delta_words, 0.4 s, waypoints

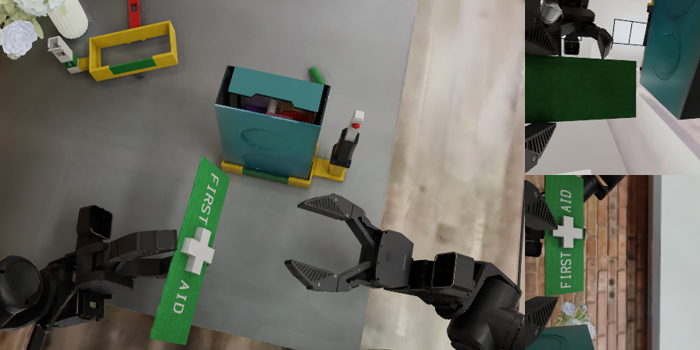R 45 718 152, -92 -32 22, 23 -1 97, 80. L -95 699 126, 91 -39 14, -41 -91 9, 80. Camera 901, 0 95 31, 100 0 0

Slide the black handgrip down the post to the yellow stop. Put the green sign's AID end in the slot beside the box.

R left 92 up 19 near 39 ccw 1 tipleft 1 L right 0 tipaway 0 close 12
